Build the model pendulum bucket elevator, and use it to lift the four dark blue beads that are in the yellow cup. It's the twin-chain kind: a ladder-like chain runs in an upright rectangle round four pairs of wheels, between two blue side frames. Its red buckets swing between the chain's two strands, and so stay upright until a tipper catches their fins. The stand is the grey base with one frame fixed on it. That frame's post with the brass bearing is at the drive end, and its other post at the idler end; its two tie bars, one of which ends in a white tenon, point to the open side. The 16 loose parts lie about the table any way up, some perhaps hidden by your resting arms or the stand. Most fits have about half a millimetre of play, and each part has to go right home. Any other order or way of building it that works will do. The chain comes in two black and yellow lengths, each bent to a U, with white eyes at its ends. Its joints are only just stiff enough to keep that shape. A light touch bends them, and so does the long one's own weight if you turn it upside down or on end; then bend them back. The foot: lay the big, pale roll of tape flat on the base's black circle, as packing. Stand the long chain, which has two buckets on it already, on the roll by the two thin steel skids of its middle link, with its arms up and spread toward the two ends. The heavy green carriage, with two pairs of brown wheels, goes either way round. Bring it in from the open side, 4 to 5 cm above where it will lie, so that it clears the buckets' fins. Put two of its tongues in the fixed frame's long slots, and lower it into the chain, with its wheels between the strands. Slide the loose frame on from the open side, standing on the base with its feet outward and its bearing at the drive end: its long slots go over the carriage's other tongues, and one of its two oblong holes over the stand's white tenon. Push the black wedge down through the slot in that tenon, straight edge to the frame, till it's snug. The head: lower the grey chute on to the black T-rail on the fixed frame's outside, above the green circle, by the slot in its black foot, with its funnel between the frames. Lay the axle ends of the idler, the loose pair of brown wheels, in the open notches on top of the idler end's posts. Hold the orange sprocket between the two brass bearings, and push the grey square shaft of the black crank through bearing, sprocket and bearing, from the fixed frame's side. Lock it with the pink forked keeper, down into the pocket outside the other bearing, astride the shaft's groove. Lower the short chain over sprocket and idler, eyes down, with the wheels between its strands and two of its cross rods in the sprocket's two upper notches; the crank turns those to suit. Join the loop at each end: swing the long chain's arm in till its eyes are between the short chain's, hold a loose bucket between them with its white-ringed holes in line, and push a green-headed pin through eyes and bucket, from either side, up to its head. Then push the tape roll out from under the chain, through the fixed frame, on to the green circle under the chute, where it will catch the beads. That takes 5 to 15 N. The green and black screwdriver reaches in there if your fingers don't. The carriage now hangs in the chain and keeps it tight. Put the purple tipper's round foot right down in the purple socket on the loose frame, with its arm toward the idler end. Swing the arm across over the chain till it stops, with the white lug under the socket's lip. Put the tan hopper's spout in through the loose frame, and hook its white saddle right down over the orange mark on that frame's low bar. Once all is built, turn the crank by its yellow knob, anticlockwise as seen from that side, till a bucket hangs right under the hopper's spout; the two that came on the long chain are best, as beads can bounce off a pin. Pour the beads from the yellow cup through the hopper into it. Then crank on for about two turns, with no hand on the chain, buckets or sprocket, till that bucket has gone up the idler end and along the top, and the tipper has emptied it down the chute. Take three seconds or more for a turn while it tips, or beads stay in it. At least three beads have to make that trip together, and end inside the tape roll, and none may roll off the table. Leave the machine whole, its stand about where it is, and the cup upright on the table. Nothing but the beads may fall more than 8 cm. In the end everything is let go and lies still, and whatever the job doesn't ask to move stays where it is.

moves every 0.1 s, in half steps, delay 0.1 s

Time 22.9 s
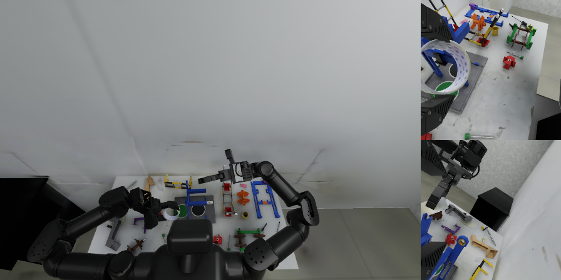C548 R490712368407537497529578556108e608702319 L460748339555583513424556465087e356702287

R455494506489502510500 L481474518515508503490
R442488512484504513500 L477468521521512504490
R427488512480504516500 L470460528524512504490
R457496507487504508500 L482474517515508503490
